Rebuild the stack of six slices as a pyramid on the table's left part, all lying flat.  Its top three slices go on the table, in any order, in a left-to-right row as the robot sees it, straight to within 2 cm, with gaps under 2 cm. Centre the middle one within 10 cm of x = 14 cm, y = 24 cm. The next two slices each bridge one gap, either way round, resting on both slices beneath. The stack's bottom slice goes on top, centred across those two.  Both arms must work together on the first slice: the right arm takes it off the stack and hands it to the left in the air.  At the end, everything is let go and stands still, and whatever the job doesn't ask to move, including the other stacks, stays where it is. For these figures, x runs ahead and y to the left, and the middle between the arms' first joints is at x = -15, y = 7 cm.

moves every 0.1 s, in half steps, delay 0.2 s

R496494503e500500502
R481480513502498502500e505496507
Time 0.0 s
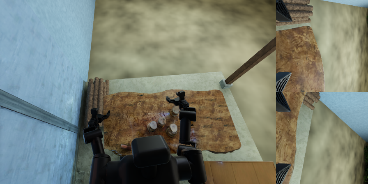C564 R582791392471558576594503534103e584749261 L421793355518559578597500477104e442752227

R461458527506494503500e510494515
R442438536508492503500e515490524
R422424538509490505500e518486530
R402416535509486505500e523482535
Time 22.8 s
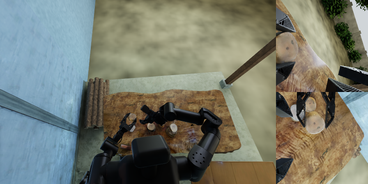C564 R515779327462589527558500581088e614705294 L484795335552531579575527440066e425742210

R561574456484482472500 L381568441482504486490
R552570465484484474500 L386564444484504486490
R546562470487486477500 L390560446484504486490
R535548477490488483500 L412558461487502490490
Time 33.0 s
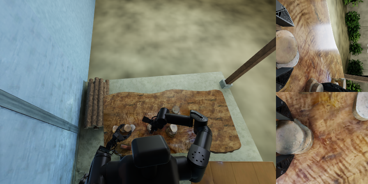C564 R535824313492600503542501591072e603715296 L479819317563534570574500433088e425742209

R469410526507504509490 L493436491503500506500
R444408548513510519490 L516418502512496513507
R424416564517514524490 L540406513519494522507
R414420568518514526490 L559394519521494525506
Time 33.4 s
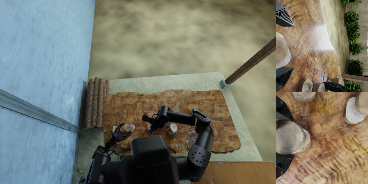C564 R529810316486599507545500589072e605712297 L479806318560535572575507434089e422738204

R412422566516514528490 L563388522523494525500
R415426563516514526490 L564392524523494521500
R421430559515514524490 L562400524521496521500
R431442545513510521490 L553430535514496514500
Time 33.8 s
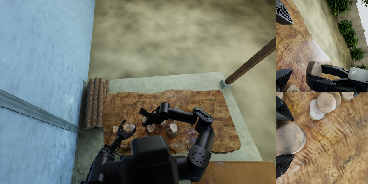C564 R513795329470593520554500584072e605710298 L490786323549533580574532441095e423736199

R446452535510508517490 L549454548511498507500e548536524
R465470523506506511490 L540486557506498503500e547542538
R476480513503504508490 L534506562
R489490508 L527512555
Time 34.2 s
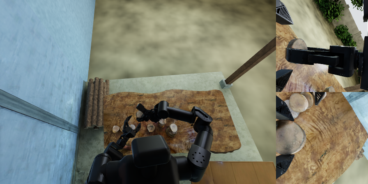C564 R502786337461588529560500580072e603711299 L499778331545531583572543445095e430741202

R495494505 L522508548
R498498502 L516506532
R498498502 L511504523
R499498504 L506502513500500500460
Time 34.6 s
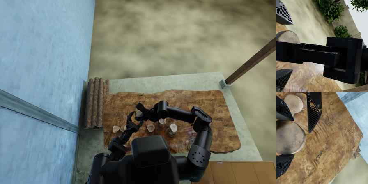C564 R501785337460587529560501580072e603711299 L504780340545531584572543445095e435746209

R499498504 L503502506500500500460
R498498502 L500502502500500500464e489500508
R500498502 L500500500500500500481e489500508
L500500500500500502484
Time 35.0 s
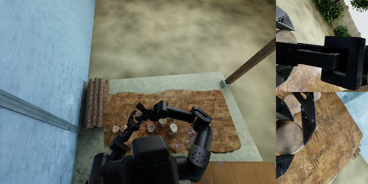C564 R501785338460587529560501580072e603711299 L505780341545530584572543446071e436747212

L500502498500500500484
L500502498500500500484
hold
hold
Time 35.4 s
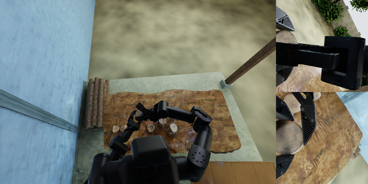C564 R501785338460587529560501580072e603711299 L505780341545530584572543446071e435747212

hold
R498498500500500500514
R498498500500500500514
R500498500502500500512
R502504498500498498506
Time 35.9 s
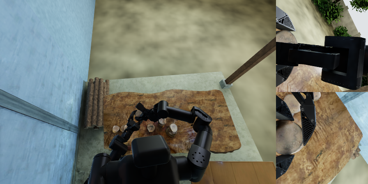C564 R500784338460587529560501580080e603711299 L505781341545531584572543446071e435747212

R504506497
R504504499
hold
hold
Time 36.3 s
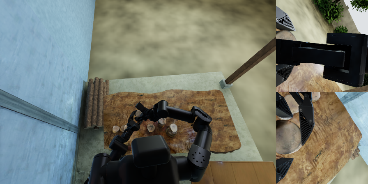C564 R500784338460587529560501580085e603711299 L505781341545531584572543446071e435747212

R505490495 L495514505
R509478493 L489530509
R524460485 L460546499495500495490
R537450475 L437550484493502491490
R563476457500498498500 L406560460486504488490
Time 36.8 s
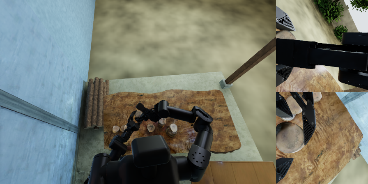C564 R503781335460587528560501580085e606709298 L503785341547530583573540445071e432746212

R581504443499496494500 L392564442479506481490
R583550439489488481518 L379566435479504481490
R571578440482482472518 L380566433480504482490
R561582454482480470515 L387564434480504482490
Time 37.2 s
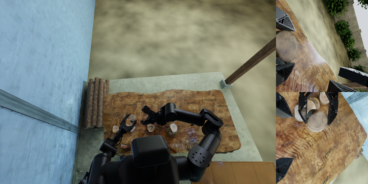C564 R517781325464590525556500583088e614706294 L484795332555531578575523438071e423741208

R553576459482482472507 L389560438480504482490
R540562469487486476500 L411560451484504486490
R533552474489488481500 L431560465489502491490
R520534483492490487500 L464546487494500497490
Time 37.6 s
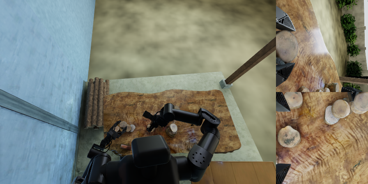C564 R529797317481598510546500589103e611707295 L464807319562533571574504433071e416737207

R515522488495494491500 L486532500
R504508497 L503512504
L502504502
hold
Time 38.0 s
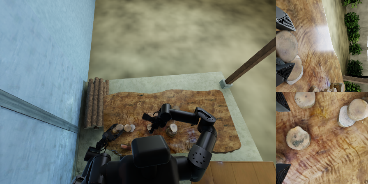C564 R532802314488599505541500591103e608708297 L459814317562534570574501433071e417738209

Le510506499
Le510506499
hold
hold
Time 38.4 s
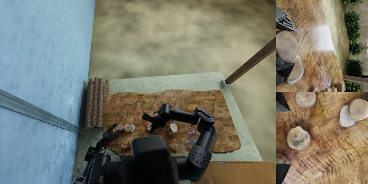C564 R532802314488599505541500591103e608708297 L459813318563534570574501433071e417738209

hold
R500516500500500498500 L500506498
R500532500497500496500 L500512498
R501562494495500495500 L500516500
R501584494495502493500 L502518500
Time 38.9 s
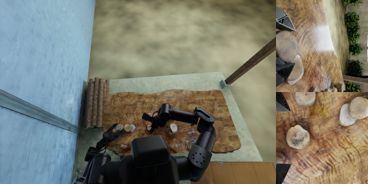C564 R532804315489599505541500591103e606710297 L459815317563534570574501433071e418739209

R500592488495502495500 L502516500
R499590490 L502512502
R503572490 L502510502
R503556490 L502510502
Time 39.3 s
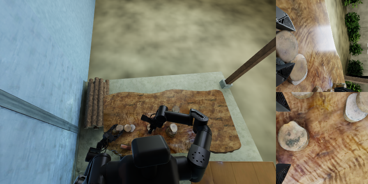C564 R532821315492600504542500591103e601715297 L459818317562534570574501433071e420740211

R501538494 L502508502
R499526494 L504504501
R499514496500500500460 L504504501502500498516
R499508496500500500460 L502504502500500498516
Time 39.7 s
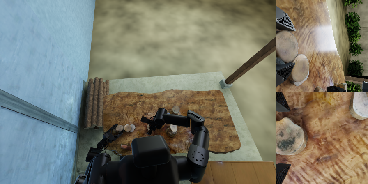C564 R532829315492600504542500591103e599719296 L459819317562534570574501433071e421741212

R499504496500500500464 L502502502500500498514
R499502496500500500479 L502498502500502500506
R499502496500500500482
R499502496498500500482
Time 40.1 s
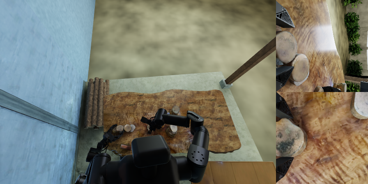C564 R532830314492600504542500591082e598719296 L459820317563534570574501433086e421742212

R499502496498500502482
hold
hold
hold
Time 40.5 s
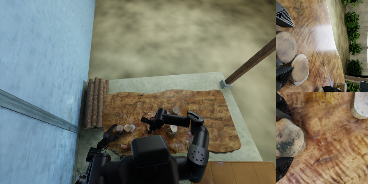C564 R532830314492600503542500591082e599719296 L459819317563534570574501433086e421742212

R500486498 L497484496
R500470498 L493466493
R485432512504502503490 L499442492503498504500
R471404528507504509490 L509428491505498505500
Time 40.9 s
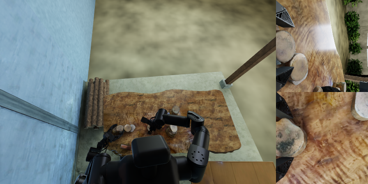C564 R532828313492600502542501591082e600718296 L459816317563533570574501433086e419740210

R442396548513508519490 L552414499512498513518
R427402562517514524490 L582414509517494522518
R415406563518516528490 L605404515521496521515
R417408563516514528490 L607404516519496520506
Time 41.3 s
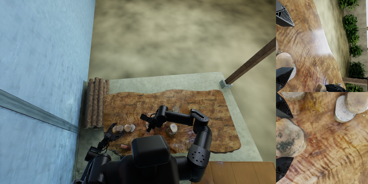C564 R523810320482598510547499588082e603714297 L467801319557534575575515436097e417734202

R421410561516514526490 L606402521519494520500e546510470
R425414558515514524490 L606402521521494519500e556518479
R435428545513510521490 L590424529516494514500
R446440537510508517490 L578444538513496508500
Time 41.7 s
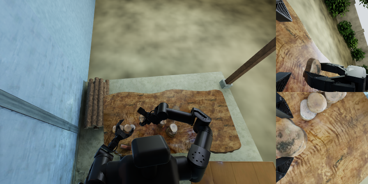C564 R507793331467592523557500582082e603713298 L487783323548533581573536442104e423735197

R465460525508506511490 L558474555509498505500
R476472517505502509490 L548496562
R487484508 L534510562
R497492504 L530510557
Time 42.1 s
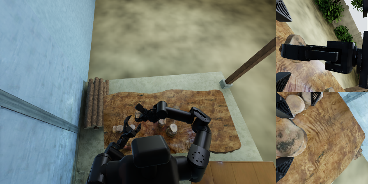C564 R500785337460587529560500580082e601713299 L500778332545532583572543445104e432742202

R498494502 L519508540
R498494502 L514504528
R498494502 L506504515500500500460
R498494502 L503502508500500500460
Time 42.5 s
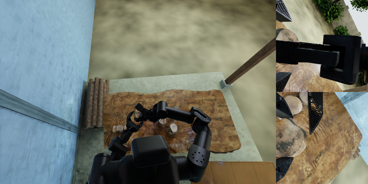C564 R499785337460587529560501580082e602713299 L504780340545531584572543445104e436747209

L500500502500500500465e489500508
L500502500500500500480e487500506
L500502500500500500484
L500502498500500500484
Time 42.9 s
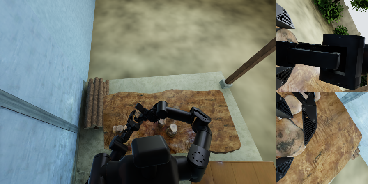C564 R499785337460587529560501580082e602713299 L504780341545531584572543446080e436747211

L500502498500500500484
R498498500500500500514
R498498500500500500514
R498500500500500500512
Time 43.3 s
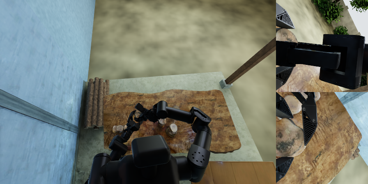C564 R499784337460587529560501580083e602712299 L504780341545530584572543446080e436747211

R502504500500500498506
R502504500
R504504499
R504504499
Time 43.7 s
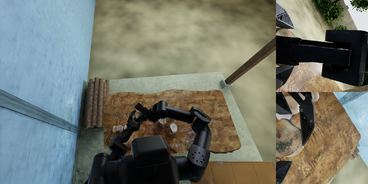C564 R499784337459586530560501580095e602712299 L504781341545531584572543445080e435747212

R504504499
R506492497 L495516505
R509482495 L487532510
R517460494 L457548494493502493490
R528446494 L432550475488504485490
R556446509 L402562446481504480490
